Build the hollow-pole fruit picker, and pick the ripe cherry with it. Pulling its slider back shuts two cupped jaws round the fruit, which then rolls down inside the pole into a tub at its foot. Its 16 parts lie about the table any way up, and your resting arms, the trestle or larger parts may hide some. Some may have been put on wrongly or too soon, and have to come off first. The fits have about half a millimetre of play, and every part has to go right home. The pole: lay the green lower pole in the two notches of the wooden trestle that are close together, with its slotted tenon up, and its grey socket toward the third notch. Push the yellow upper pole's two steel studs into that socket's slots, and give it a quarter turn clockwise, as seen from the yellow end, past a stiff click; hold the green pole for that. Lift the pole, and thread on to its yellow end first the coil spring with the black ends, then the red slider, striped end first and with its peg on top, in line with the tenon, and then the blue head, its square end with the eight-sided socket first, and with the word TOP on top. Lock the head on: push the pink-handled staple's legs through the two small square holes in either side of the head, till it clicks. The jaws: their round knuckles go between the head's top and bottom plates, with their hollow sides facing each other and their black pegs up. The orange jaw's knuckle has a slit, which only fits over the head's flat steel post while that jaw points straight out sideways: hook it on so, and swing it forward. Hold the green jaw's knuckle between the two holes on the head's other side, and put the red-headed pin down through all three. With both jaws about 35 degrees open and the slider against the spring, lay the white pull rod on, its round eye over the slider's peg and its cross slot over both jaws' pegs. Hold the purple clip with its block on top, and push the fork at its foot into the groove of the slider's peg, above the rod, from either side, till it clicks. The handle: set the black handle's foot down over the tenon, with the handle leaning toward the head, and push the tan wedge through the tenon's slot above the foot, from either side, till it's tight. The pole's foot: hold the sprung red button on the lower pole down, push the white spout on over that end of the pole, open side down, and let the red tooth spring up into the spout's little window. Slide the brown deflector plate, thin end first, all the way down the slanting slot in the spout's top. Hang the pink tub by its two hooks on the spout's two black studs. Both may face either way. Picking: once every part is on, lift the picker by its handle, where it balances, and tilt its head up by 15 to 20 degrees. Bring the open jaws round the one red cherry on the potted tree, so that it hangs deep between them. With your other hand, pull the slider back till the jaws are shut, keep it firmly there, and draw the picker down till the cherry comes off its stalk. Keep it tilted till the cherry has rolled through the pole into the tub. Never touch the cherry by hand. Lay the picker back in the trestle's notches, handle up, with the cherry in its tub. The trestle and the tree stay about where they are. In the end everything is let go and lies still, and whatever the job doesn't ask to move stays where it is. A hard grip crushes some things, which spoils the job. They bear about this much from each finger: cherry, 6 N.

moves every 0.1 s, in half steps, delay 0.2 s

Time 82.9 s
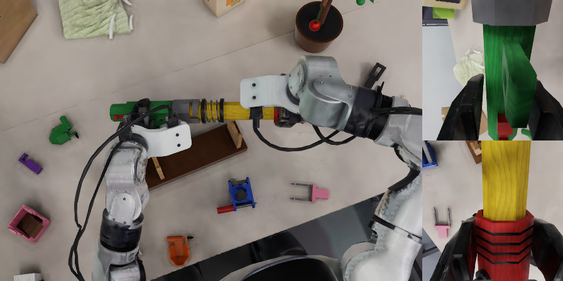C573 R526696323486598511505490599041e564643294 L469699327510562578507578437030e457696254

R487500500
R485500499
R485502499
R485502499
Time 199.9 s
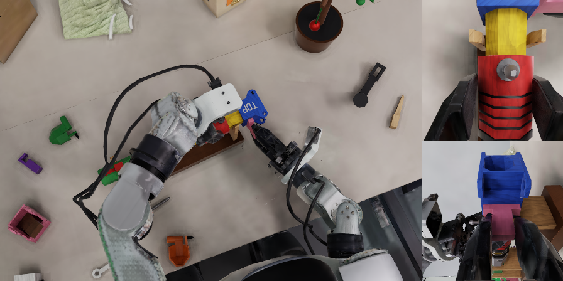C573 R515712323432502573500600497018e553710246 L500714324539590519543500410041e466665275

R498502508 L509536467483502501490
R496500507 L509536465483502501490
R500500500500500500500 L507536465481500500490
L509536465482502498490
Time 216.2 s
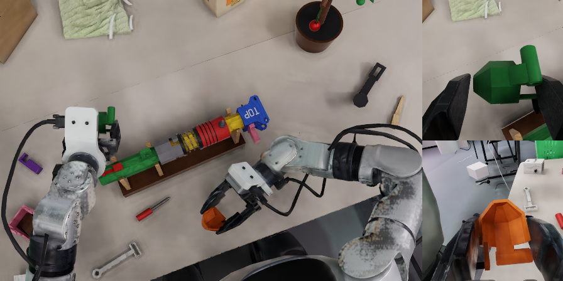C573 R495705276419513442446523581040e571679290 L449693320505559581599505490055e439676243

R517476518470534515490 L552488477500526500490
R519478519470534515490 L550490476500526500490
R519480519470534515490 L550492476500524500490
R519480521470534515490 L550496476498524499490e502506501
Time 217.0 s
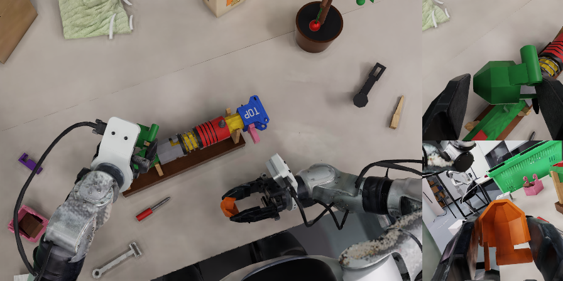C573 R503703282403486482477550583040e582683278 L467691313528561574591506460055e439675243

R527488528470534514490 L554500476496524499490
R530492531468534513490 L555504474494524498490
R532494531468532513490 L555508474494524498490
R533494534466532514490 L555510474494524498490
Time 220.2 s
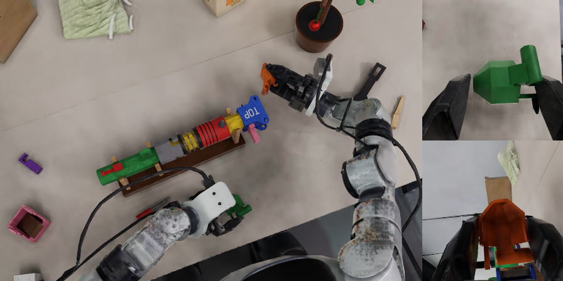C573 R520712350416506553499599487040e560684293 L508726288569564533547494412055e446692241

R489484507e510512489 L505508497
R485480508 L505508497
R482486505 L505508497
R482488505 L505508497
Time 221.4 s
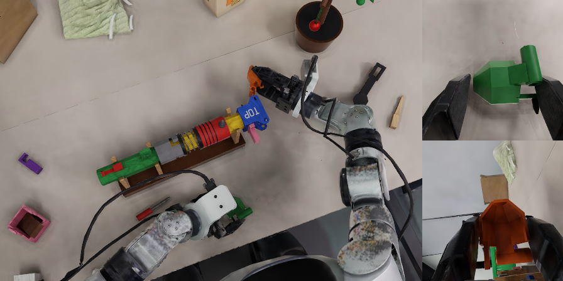C573 R515712350416507553500599487040e560689290 L509729287570564533547493412054e447693240

R499494502
hold
hold
hold
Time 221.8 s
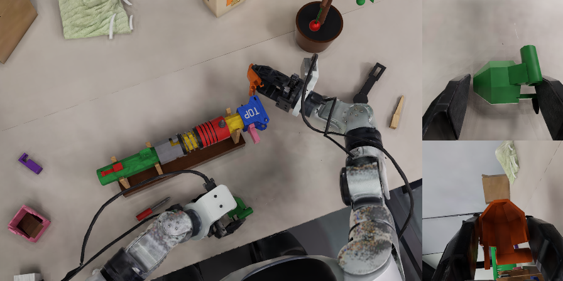C573 R515711351416507553500599488040e560689290 L509729288570563533548493412054e447694240

hold
L501506498
L501512498
L498516499
L499518497500502500490
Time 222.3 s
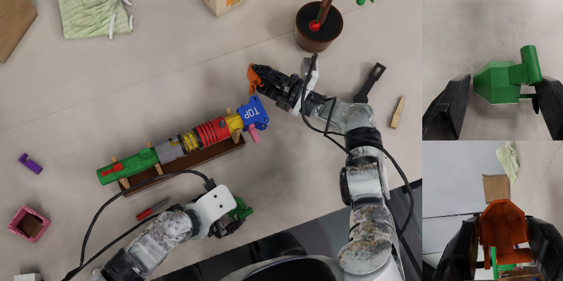C573 R515711351416507553500599488040e560689290 L509729288570563533548493413054e447694239

L501520498
L501520498
L499514497
L500500500500500500490
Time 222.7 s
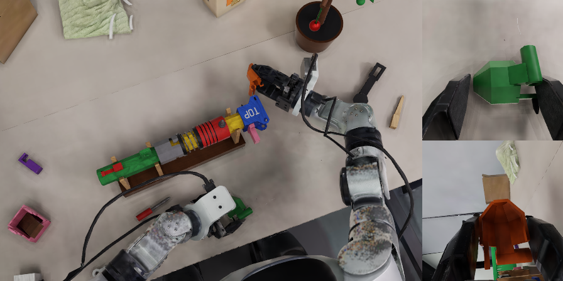C573 R515711351416507553500599488040e560689290 L509731288571561534547494412054e448695239

L500500500
hold
hold
L498502499500500500515
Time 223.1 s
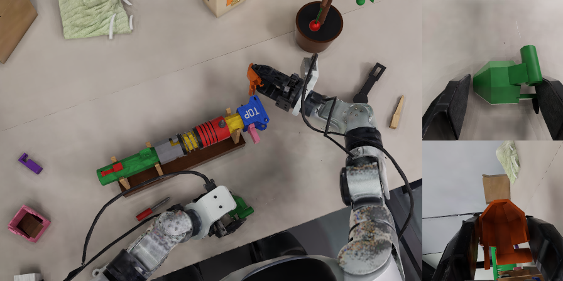C573 R515711351416507553500599488040e560689290 L509731288572561534547494412054e448695239

L498502499500500500515
L498502499500500500512
hold
hold
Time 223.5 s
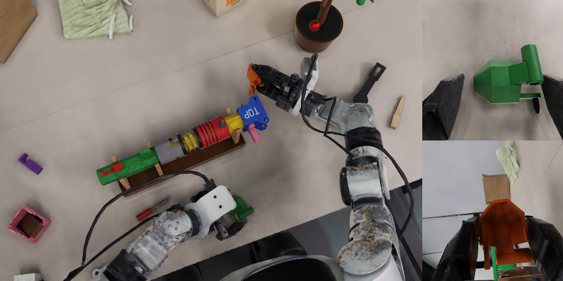C573 R515711351416507553500599488040e560689290 L509731288572561534547493412068e448695239

hold
hold
L477474493499502504500
L454446485500502506500
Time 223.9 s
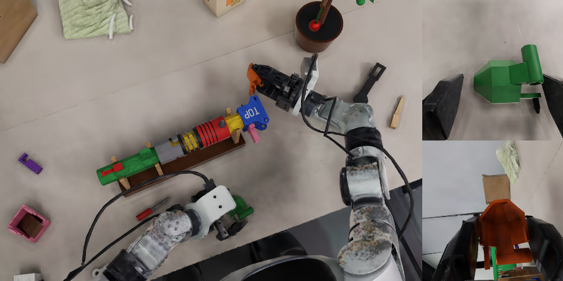C573 R515711351416507553500599488040e560689290 L509731288572561534547493412068e447693239

L463414498498506514500
L484398516496510518500
L491402533491512527500
L484418537484510529500
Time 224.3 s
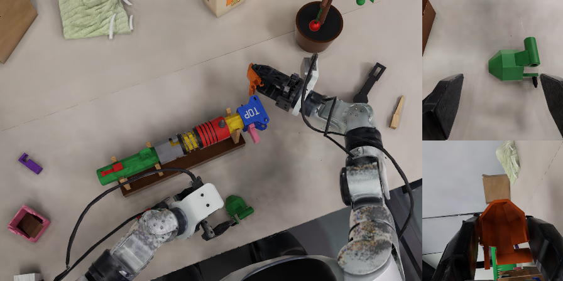C573 R515711351416507553500599488040e560689290 L502719290567567533545499411068e443685242

L477434551481508532500
L466446565480504536500
L470466574483500534500
L471482575486494529500
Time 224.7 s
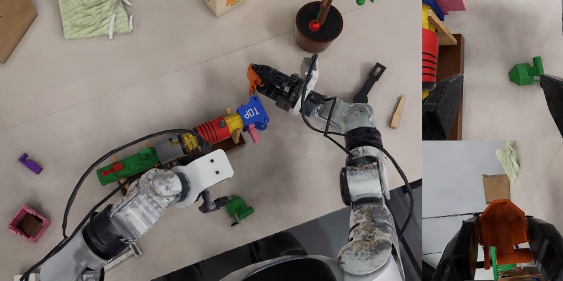C573 R515711351416507553500599488040e560689290 L501704299555580522536501407068e446673258

L475492565489492522500
L481494544496494513500
L485500539499496508500
L490504537
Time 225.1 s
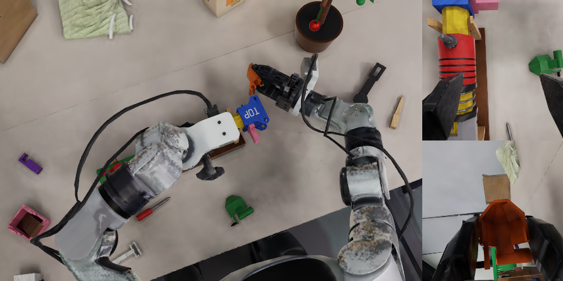C573 R515711351416507553500599488040e560689290 L498702309543589516537499407068e453663268

L493500540503498505500
L493498535503496505500
L494496532503498505500
L493496527
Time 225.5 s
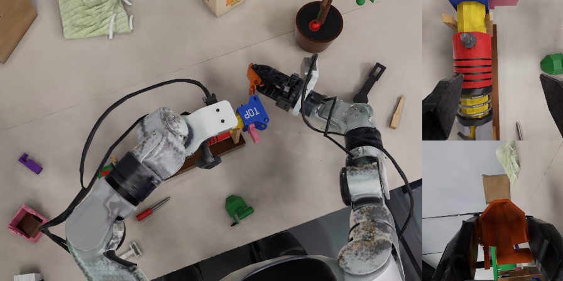C573 R515711351416507553500599488040e560689290 L497704313541590515537499407068e456662270

L493496527
L494494525
L496494526505498504500
L495492522505498504500
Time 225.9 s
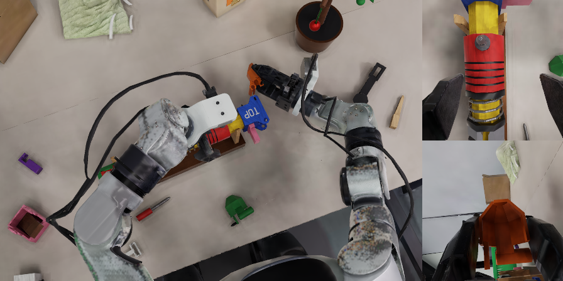C573 R515711351416507553500599488040e560689290 L497706316540591514537498407068e458662272

L495490515
L496488511
L499488508
L499488508
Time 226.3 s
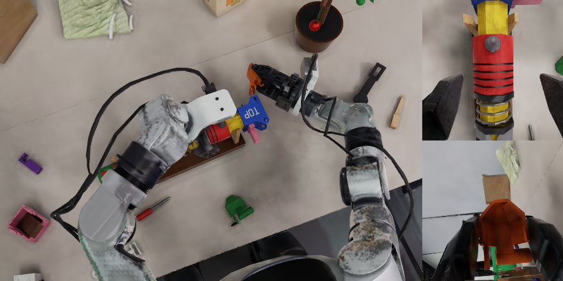C573 R515711351416507553500599488040e560689290 L496706318539591515537499407068e460662272

L499488508
L499490508
L499494504
L499496502
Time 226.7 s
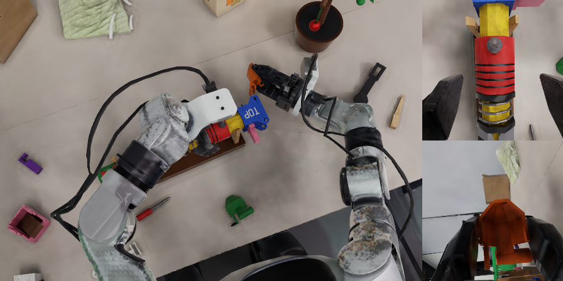C573 R515711351416507553500599488040e560689290 L496705319538591516537501407068e460662272

hold
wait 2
L504514506
L510528509
L511534512
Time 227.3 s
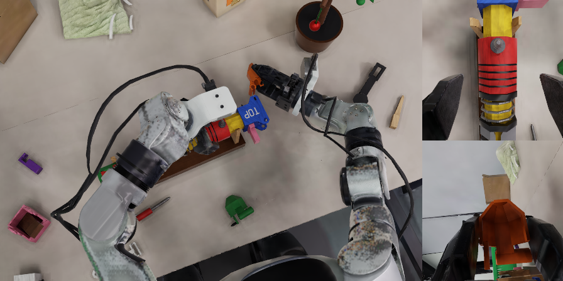C573 R515711351416507553500599488040e560689290 L496705319539591516537501407068e460662273

L507532511497500501500
L506526508
L505524504
L504524501
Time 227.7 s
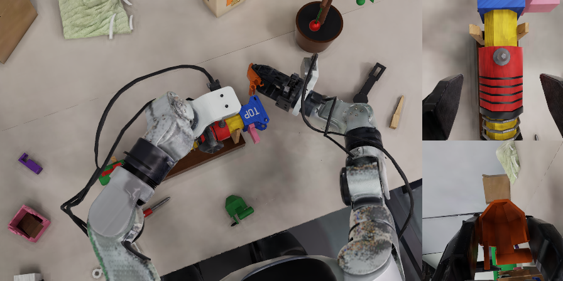C573 R515711351416507553500599488040e560689290 L499709321539591516537501407068e463664274

L506522502
L506522502
L506522500
L503516499
